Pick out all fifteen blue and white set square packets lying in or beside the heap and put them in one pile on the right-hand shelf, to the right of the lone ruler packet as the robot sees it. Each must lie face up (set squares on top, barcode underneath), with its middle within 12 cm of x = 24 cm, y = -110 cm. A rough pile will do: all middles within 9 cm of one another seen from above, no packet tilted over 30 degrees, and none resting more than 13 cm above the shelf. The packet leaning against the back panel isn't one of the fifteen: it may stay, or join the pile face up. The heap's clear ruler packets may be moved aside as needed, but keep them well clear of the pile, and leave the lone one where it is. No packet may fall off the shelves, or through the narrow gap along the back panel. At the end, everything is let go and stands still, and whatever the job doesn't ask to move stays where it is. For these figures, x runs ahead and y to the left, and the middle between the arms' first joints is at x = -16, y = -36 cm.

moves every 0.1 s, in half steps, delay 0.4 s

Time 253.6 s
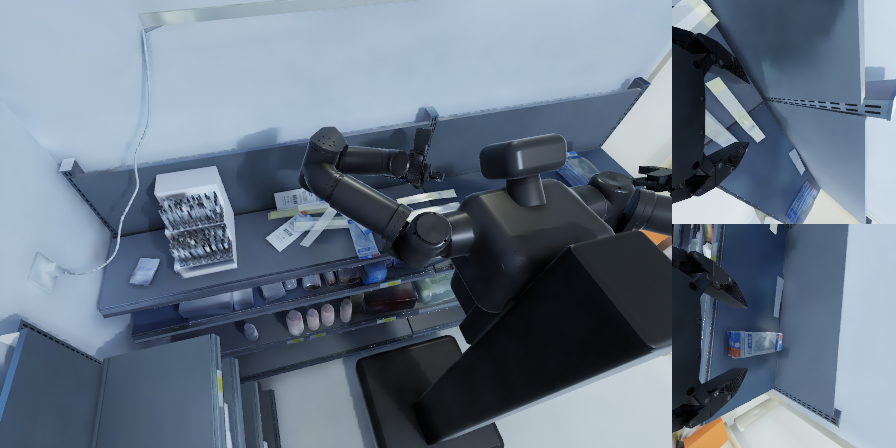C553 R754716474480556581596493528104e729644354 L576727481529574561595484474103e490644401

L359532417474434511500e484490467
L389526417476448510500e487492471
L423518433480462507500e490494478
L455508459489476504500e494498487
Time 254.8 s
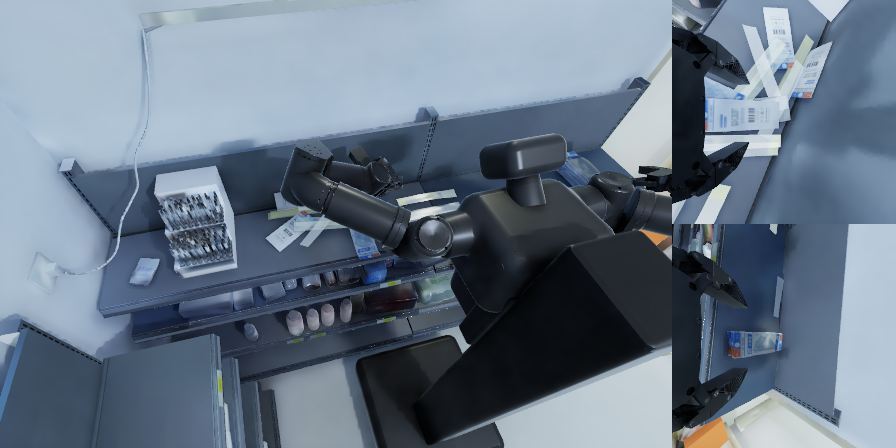C553 R754716474480556581596493528104e729644354 L520741457471591530578504562103e483640388

L507534493503502496493
L508534491
L505532493502500498500
L505532497
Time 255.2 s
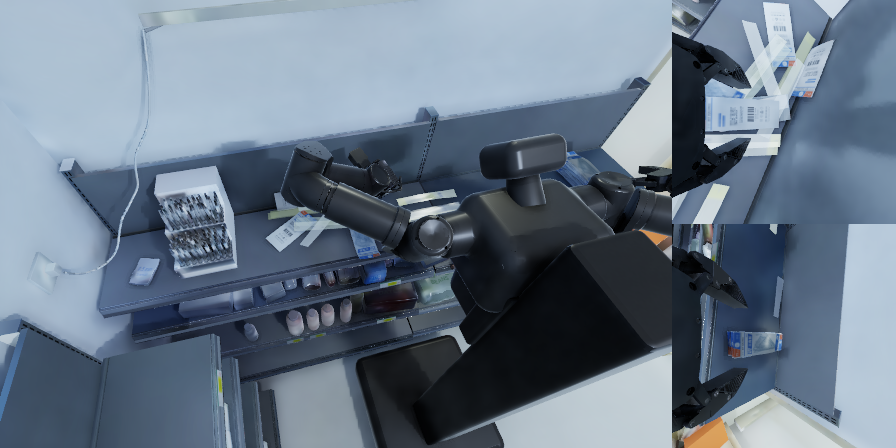C553 R754716474480556581596493528104e729644354 L520743458472590533578502563087e483642389

L505534493
L503522496
L503520496
L502520500
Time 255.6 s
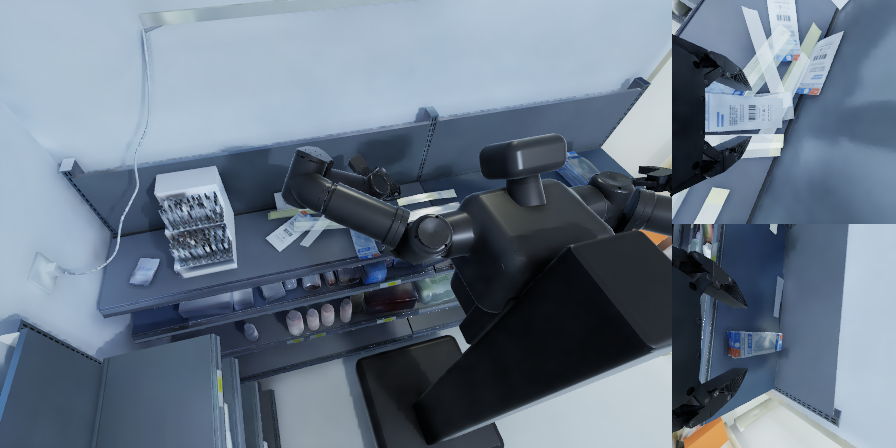C553 R754716474480556581596493528104e729644354 L522749457474590535578499562086e483645390

L502518498
L500510498
L500504500500500500494
L500500502500500500494
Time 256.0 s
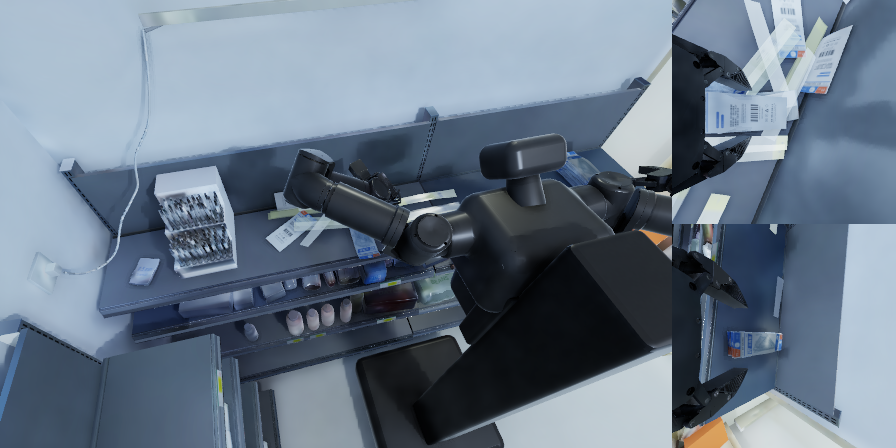C553 R754716474480556581596493528104e729644354 L522753456474590534578499562086e484647392

L500498502500500500477
L502496502500502500480
L500498500500502500485
L500500498500500500487
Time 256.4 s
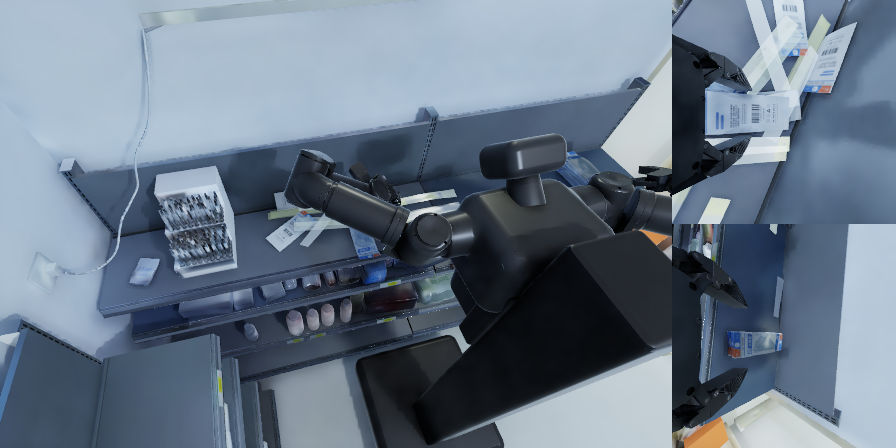C553 R754716474480556581596493528104e729644354 L522754456474590534578499562082e484647393

L500492498500500500487
L500482498500500500487
L500462500
L500448502
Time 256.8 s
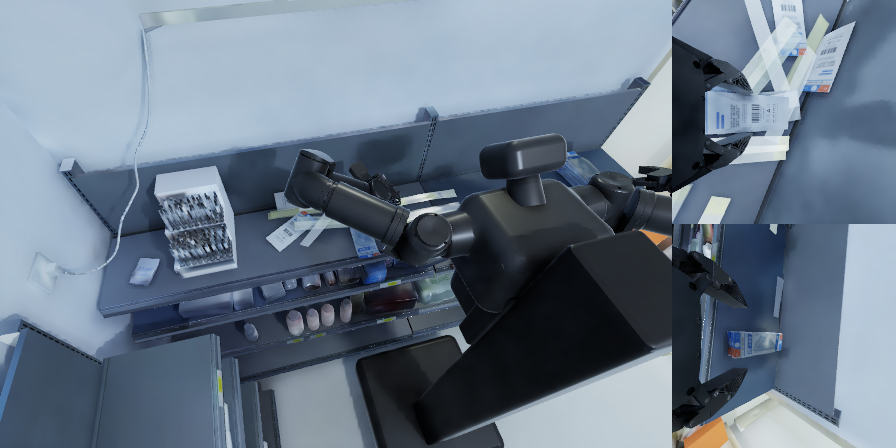C553 R754716474480556581596493528104e729644354 L522754456474590534579499562076e484647392

L502432502
L500424498
L503420496
L503420496
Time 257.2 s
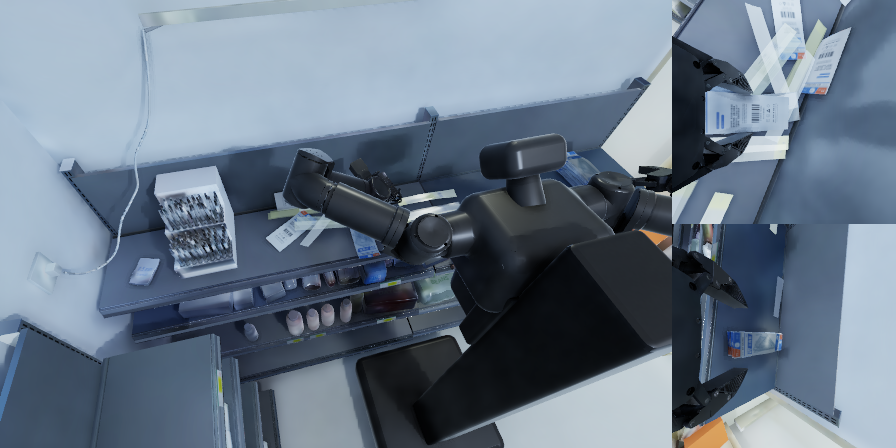C553 R754716474480556581596493528104e729644354 L522748455474591534579500562076e483644389

L502450502
L499478506
hold
hold
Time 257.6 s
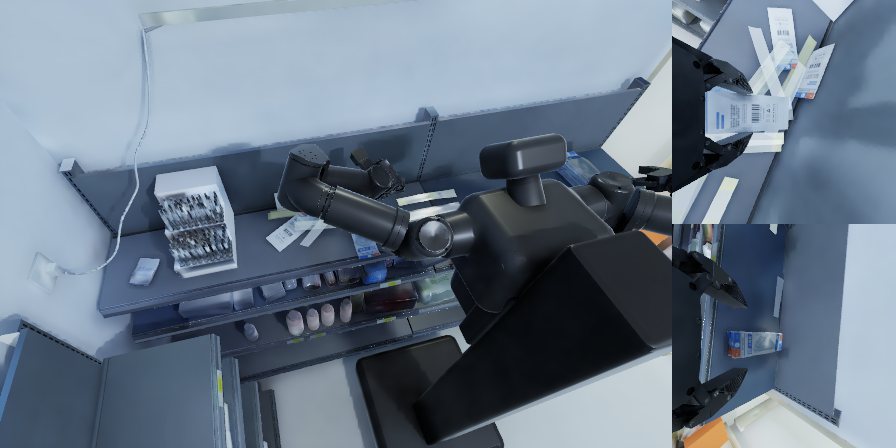C553 R754716474480556581596493528104e729644354 L523733454474590534579500562076e481639383

hold
hold
L515502505503504494490e497506495
L554504518511514484490e494522491
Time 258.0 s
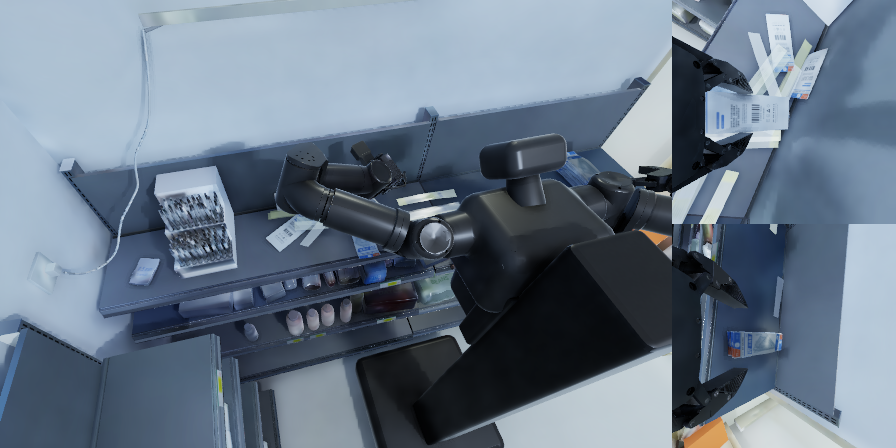C553 R754716474480556581596493528104e729644354 L523732454475590535579498561076e480640381

L600502530522526469490e487542483
L635494529528534456490e483558472
L647478521534538449490e483564460
L643458510536538450490e484562452
L623446496535534455490e489556451
L598442485531530463490e491546452
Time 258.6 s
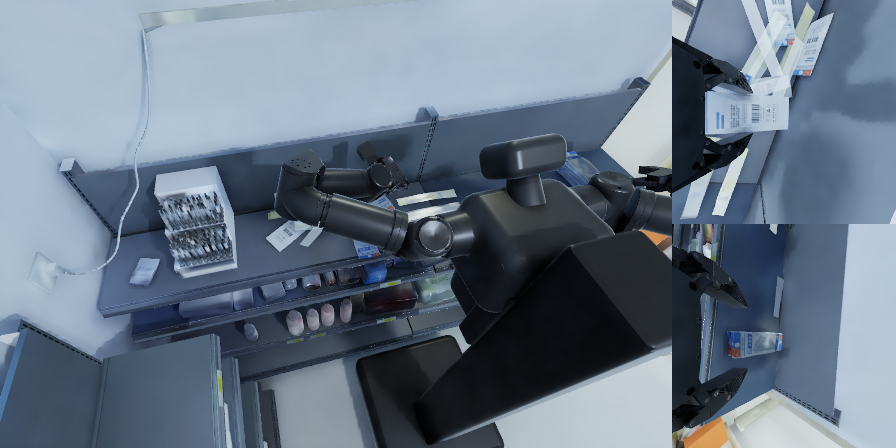C553 R754716474480556581596493528104e729644354 L541730461499586551586474545076e478645378

L569454480521522471490e493532458
L535472484513512482490e497518473
L512492492505504493490e498508487
hold
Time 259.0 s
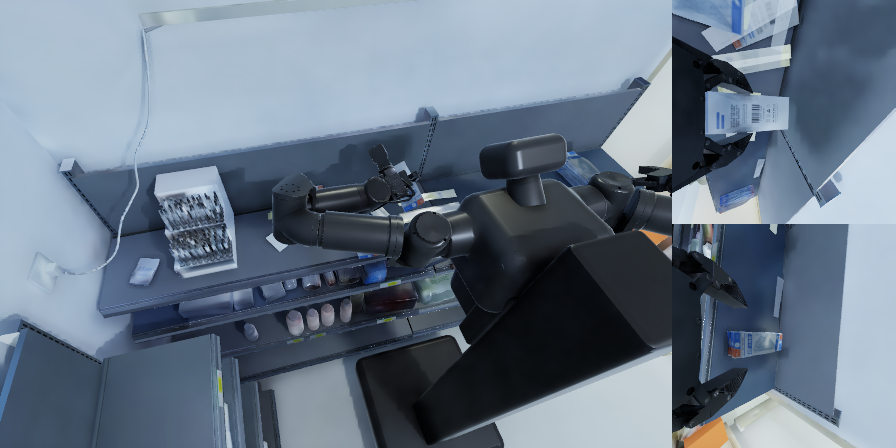C553 R754716474480556581596493528104e729644354 L569717461543562566578438508076e476655369

hold
hold
hold
L505500505502502500490e501500506
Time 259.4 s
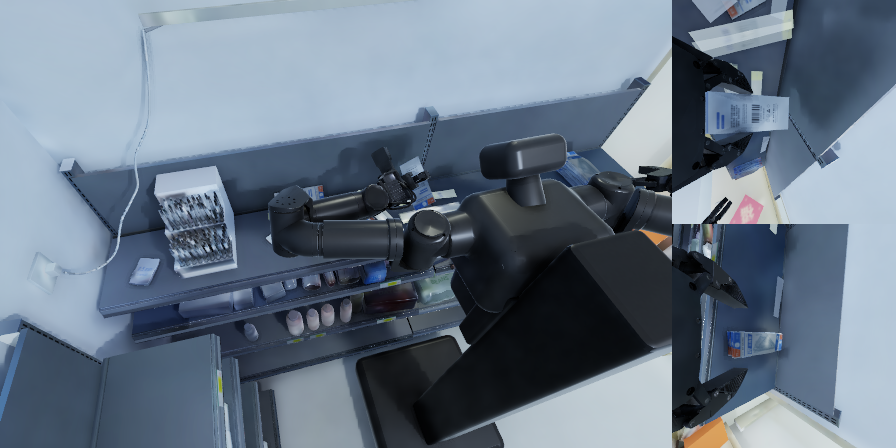C553 R754716474480556581596493528104e729644354 L572715460548556567574433503076e475658365

L517498517505508497490e502504521
L537498531512514492490e505512538
L553500542516520489490e511524553
L573502544519526483490e517536564
L590500543522530478490e526550572
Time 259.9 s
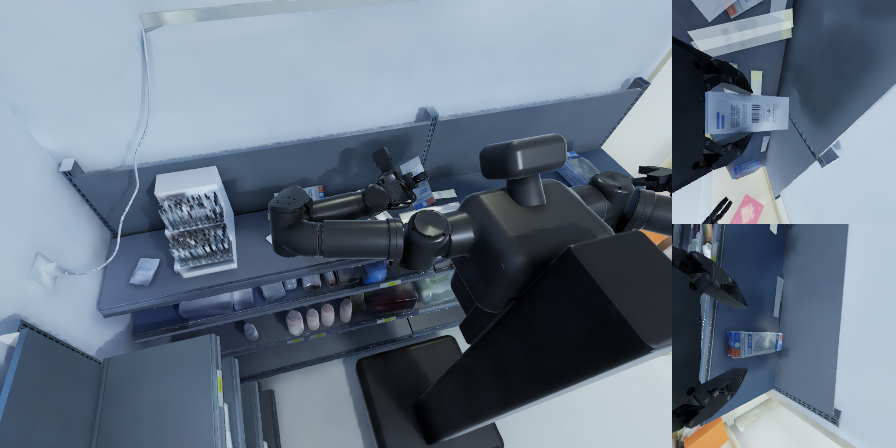C553 R754716474480556581596493528104e729644354 L574714461550555567574433499076e476659368

L601500535521532473490e534564571
L607496526522532469490e541576566
L605492517521530465490e548586558
L598494508519528465490e555592547
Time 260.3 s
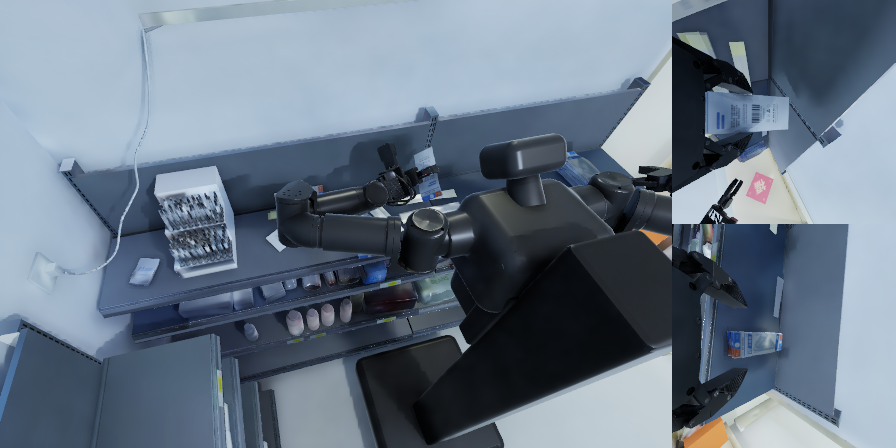C553 R754716474480556581596493528104e729644354 L587711471567537564563427475076e479665378

L585494503517524464490e557592533
L569496498512518468490e557584521
L552500495507512471490e551572511
L536500494506508477490e540554505
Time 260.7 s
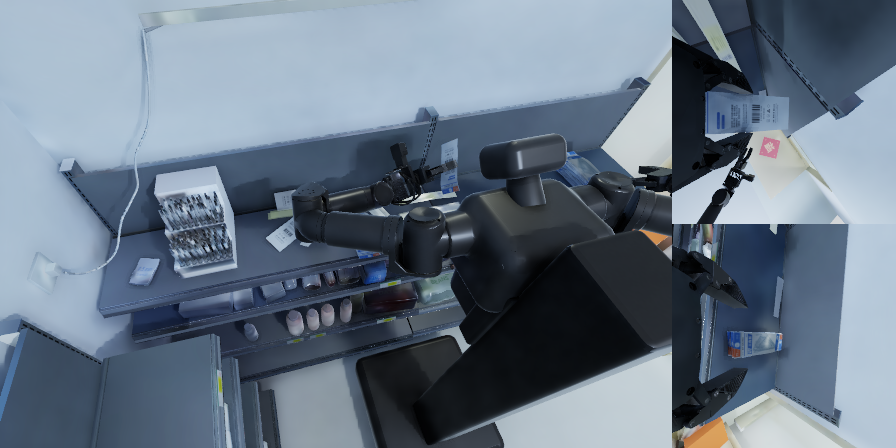C553 R754716474480556581596493528104e729644354 L607708475586509550537422450076e487680389

L521502498503504486490e526534501
L510500502e512516500
L504498501
hold
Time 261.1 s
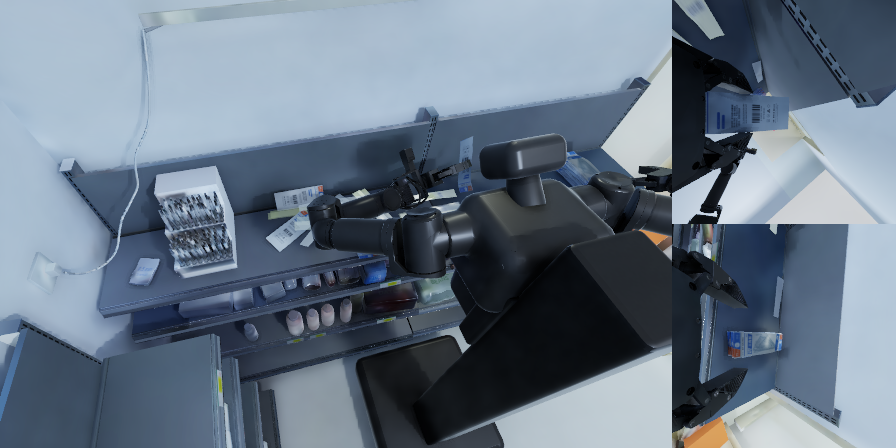C553 R754716474480556581596493528104e729644354 L618706474590487541515421441076e496692392

hold
hold
R484502507500496502500e503498507
R445504524500488510500e508496522
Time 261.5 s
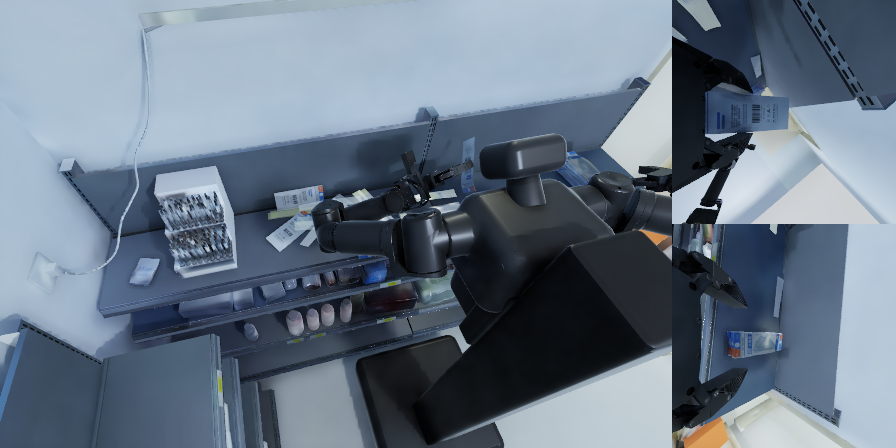C553 R754716474480556581596493528104e729644356 L618706474590485541513420441076e498696392

R386504546502474521500e516496546
R331508557502462531500e522498569
R289514551501454541500e524502590
R259516537497450548500e523510606
R243516516494448556500e517520617
R239510491492450564500e510534626
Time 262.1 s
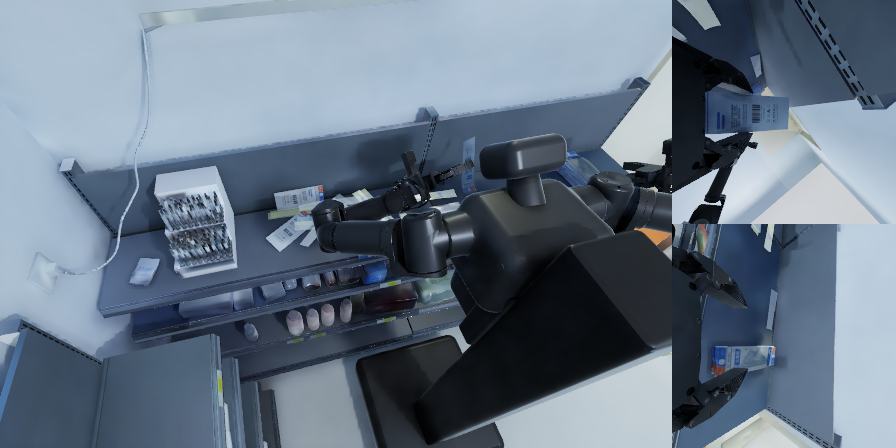C553 R735716482460550577590505543104e731644364 L619706474590485541513420441076e498696392

R252506469489454569500e499550626
R272502448483460570500e488564620
R298498439481468570500e478574608
R327496434480476567500e468584596
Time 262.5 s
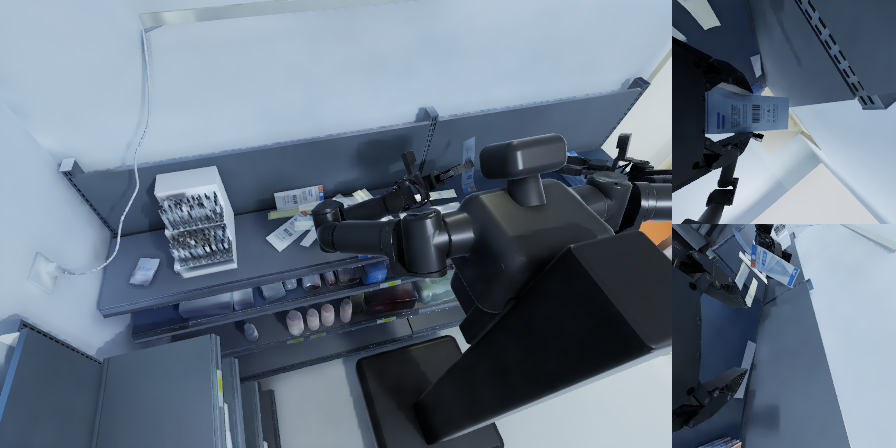C553 R684716487421525556561537570104e734648385 L619706474590485541513420441076e498696392

R356502433476482563500e463588579
R384504436476488555500e458584562
R407506442476494544500e459576545
R430506451479496535500e464566532
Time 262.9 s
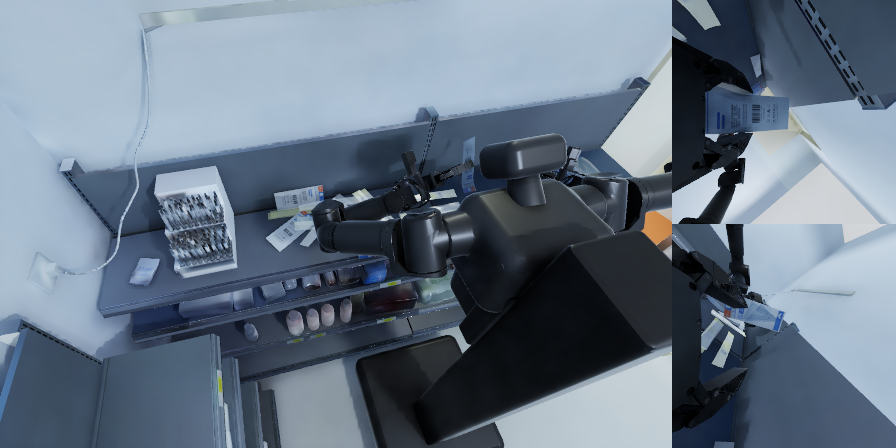C553 R644714478408485535518565574104e731661406 L619706474590485541513420441076e498696392

R450506462485498526500e470552521
R470506476491500517500e480532511
R486504487495500507500e491514504
R497502495
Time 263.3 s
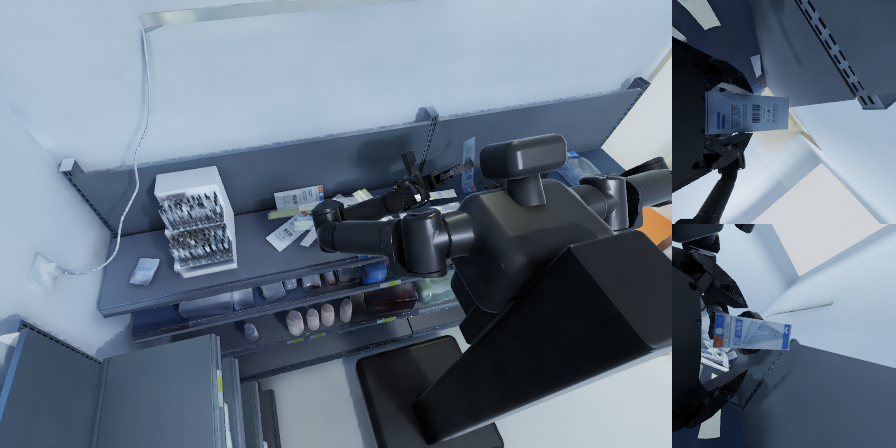C553 R624714467415461535490577563104e724675417 L619706474590485541513420441076e498696392

hold
hold
hold
R488496500
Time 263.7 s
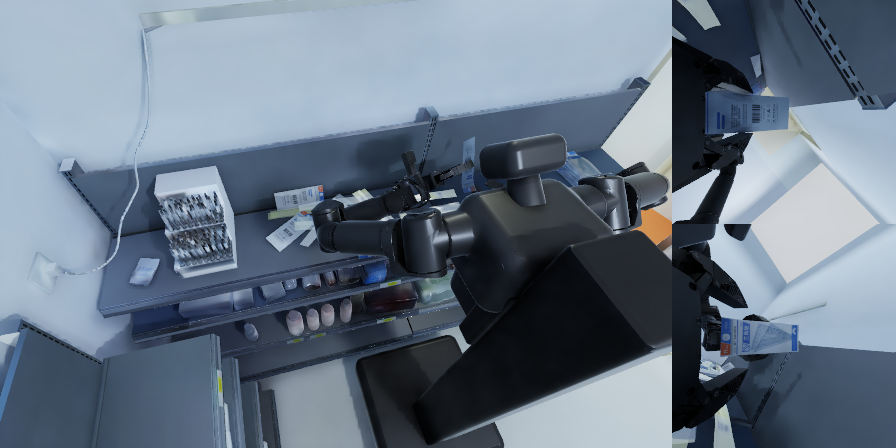C553 R621715464418456537485579559104e721681419 L619706474590485541513420441076e498696392

R476496500
R474494497
R474494495
R472496497
R474496495
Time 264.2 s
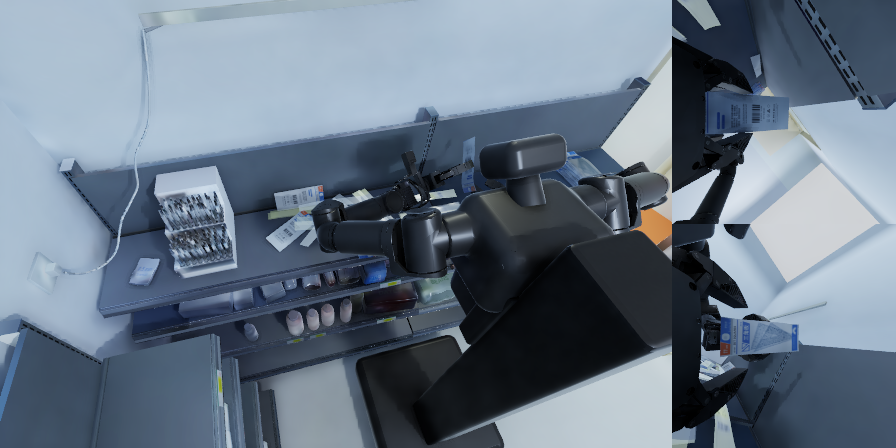C553 R619714464418457537485579560104e721681419 L619706474590485541513420441076e498696392

R484498497500498500460
R490498498500498500460
R494500499500500500464
R496500499500500500480
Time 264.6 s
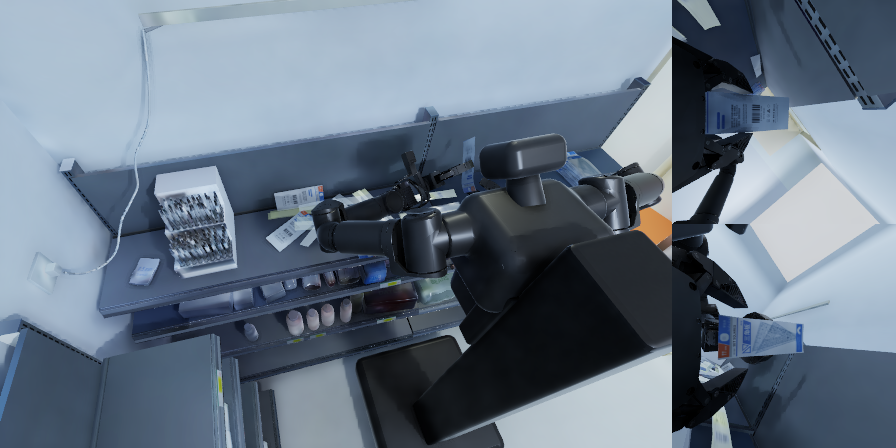C553 R614714464418456537485579560104e719683420 L619706474590485541513420441076e498696392

R498500498500500500488
R498500498500500500488
R498500498500500500488
hold
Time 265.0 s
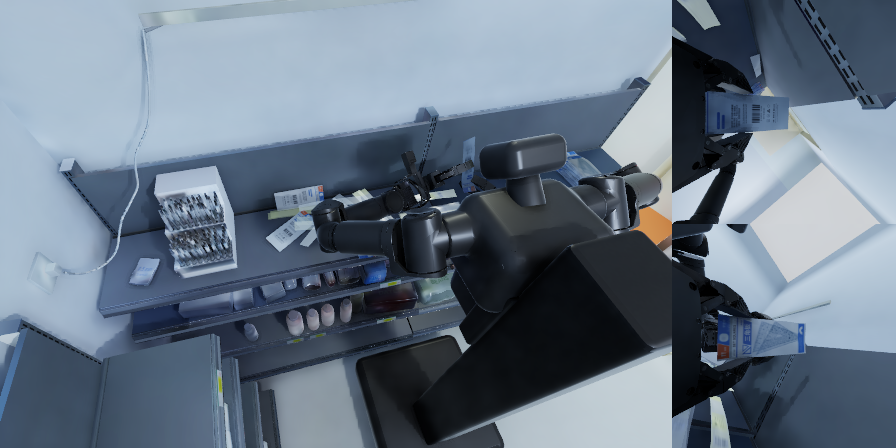C553 R613713464418456537485579560076e718683421 L619706474590485540513421441076e498696392

L500500500500500500528
L498500500500500500528
L496498499500500500523
L496496499500500500510
R515482505 L474480495
R533464510 L453462491
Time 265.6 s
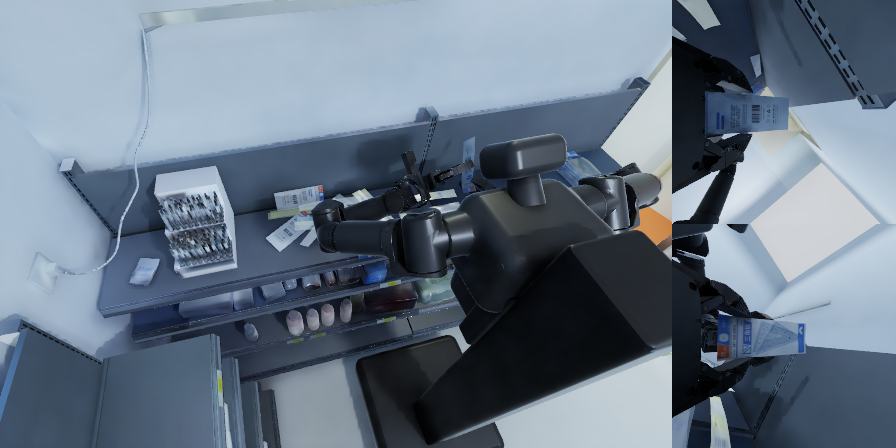C553 R613713463418456537485579560076e719683421 L619706474590485540513421441093e498695392

R548448515 L431446489
R556438516 L423438486
R536458513 L450460493
R513482506 L480482500
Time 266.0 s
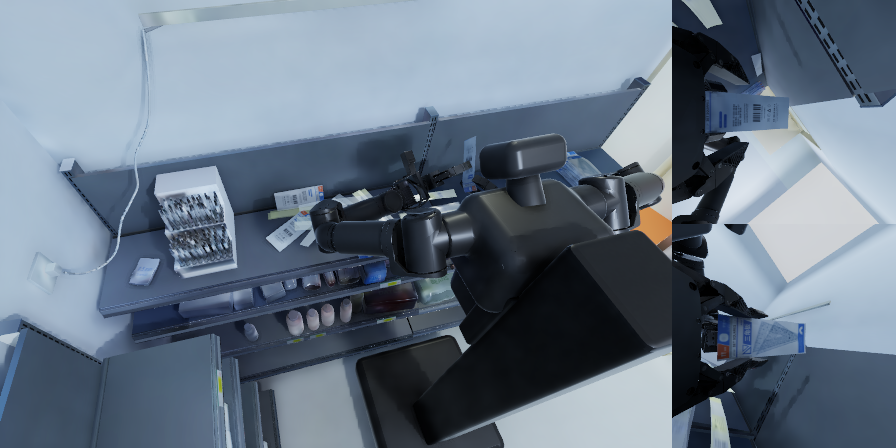C553 R616711464418457537485579559076e721680419 L615703473590485540513420441103e495693390

R500494500 L498496498
hold
hold
hold
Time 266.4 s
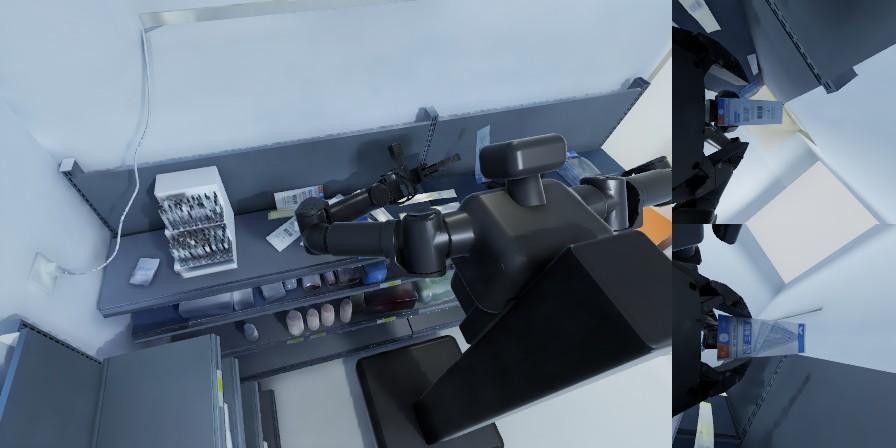C553 R622703466418457537485579559076e726672415 L606695471590485540513420441103e488687385

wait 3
R502502502500498498490e502496498
R509508508504498491490e505488493
R519520516506496481490e513478486
R534532525508496469490e518466477
R551544532509496459490e522456469
R572558540509498449490e523448462
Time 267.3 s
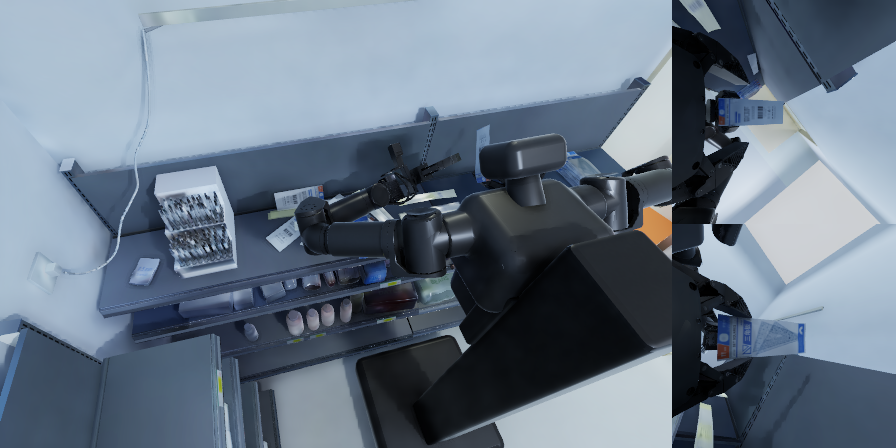C553 R623703466416458535486579560076e727670414 L605695471590485540513420441103e488687385

R599572549507502438490e522442455
R632580557505506430490e519436451
R672584560504510423490e516432446
R711578559501516417490e510432443
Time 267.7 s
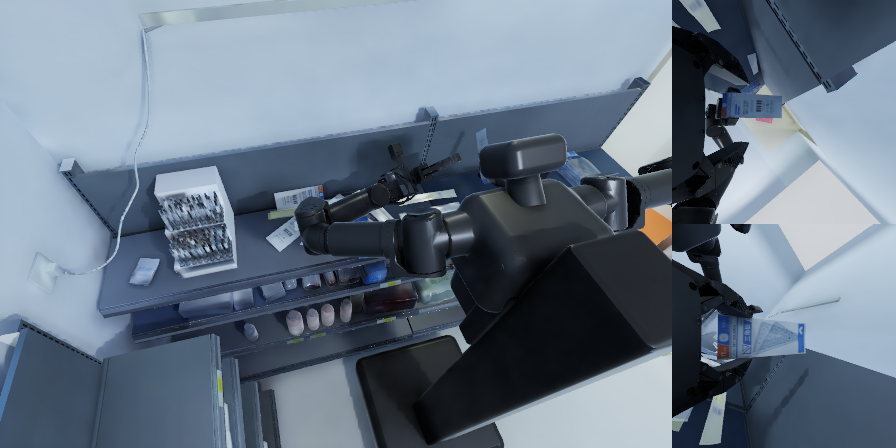C553 R631712470406481529505577564076e730662408 L605695471590485540513420441103e488687385

R746564553497524414490e507432440
R772536546497530418490e501434441
R783508529496534422490e496440444
R779482508495534426490e494444446
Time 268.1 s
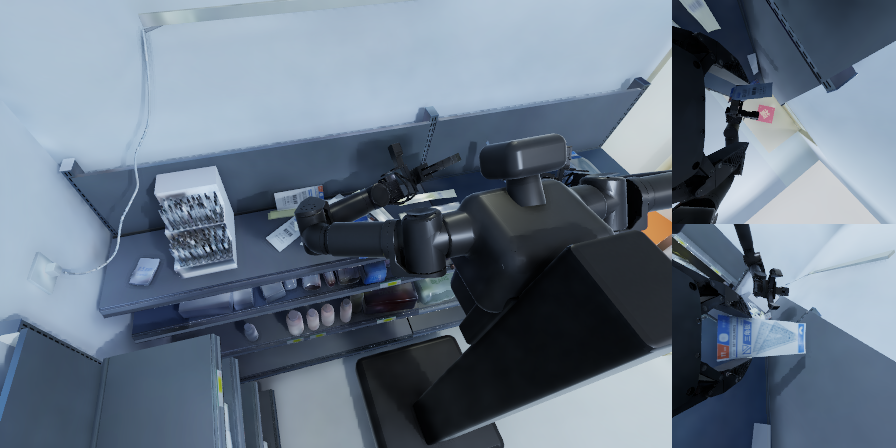C553 R663731479412532534547562563076e734650398 L605695471590485540513420441103e488687385

R758460492495534436490e490452453
R716448485497530449490e491462462
R662452481497524463490e491474472
R596466487500514478490e495484483
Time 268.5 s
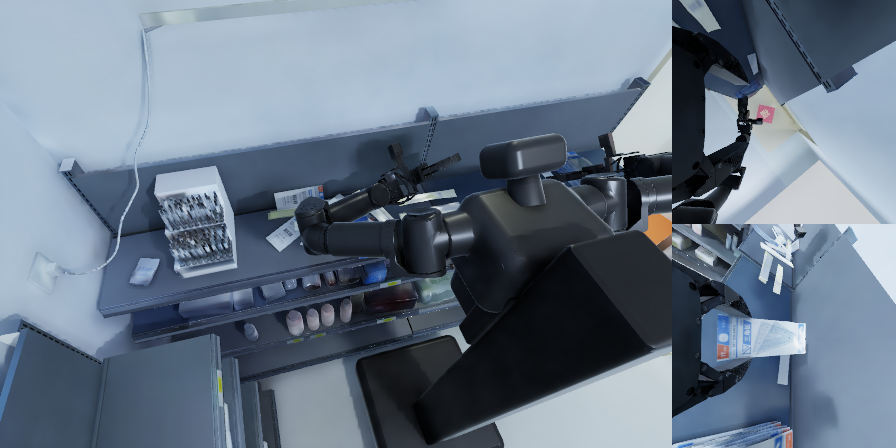C553 R719736484452575546585526546076e734638387 L605695471590485540513420441103e488687385

R540484495502506490490e497494493
R510496500
hold
hold
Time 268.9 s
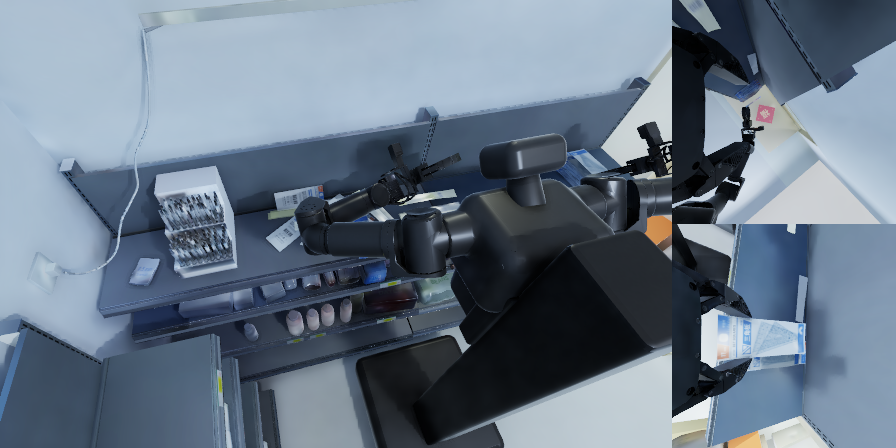C553 R753727481483585549595501531076e732632381 L605695471590485540513420441103e488687385

hold
L500504500499500504500e498496502
L498518500496500509500e494486501
L494538499492498521500e488474500
L484558497488494530500e482462497
L470570497487492538500e477452494
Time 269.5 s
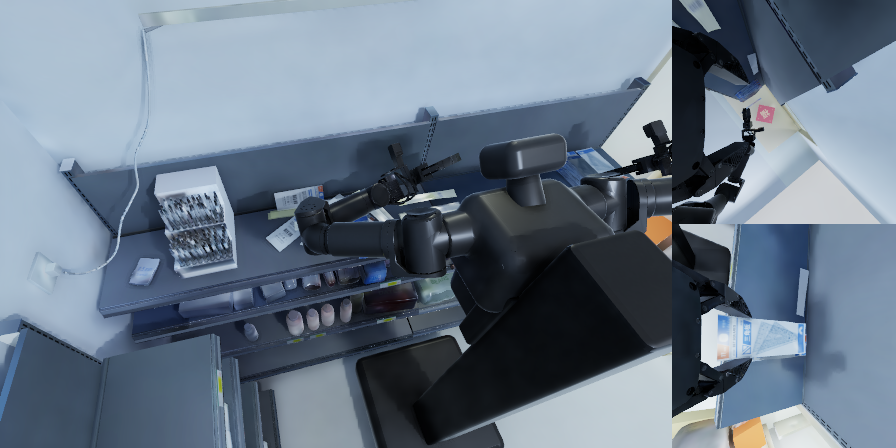C553 R754726481484585550595500530076e732631380 L605695471590485540514421441103e487686385

L452584495486488544500e474442489
L430590495485484550500e473436483
L406594491482480554500e472434473
L384588487482476556500e472434464
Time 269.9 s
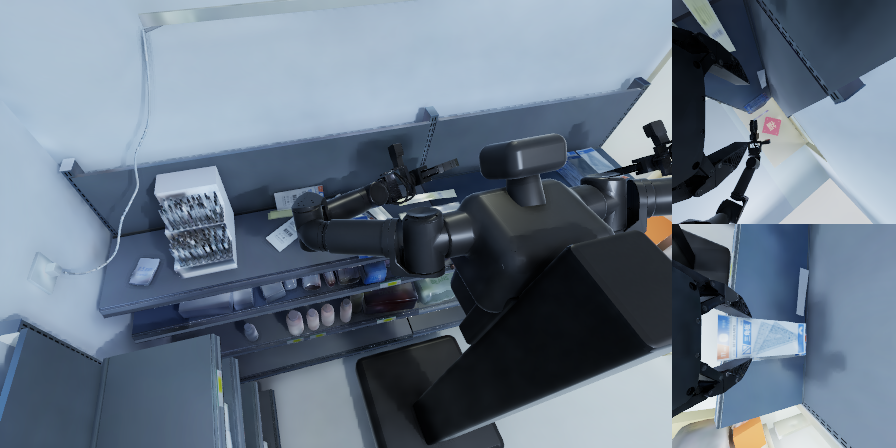C553 R754726481484585550595500530076e732631380 L603707470590507544532421448103e485679384

L365580480484472556500e476436455
L352568473484470554500e477442447
L346556464482468552500e482450442
L349542456483468548500e485460436
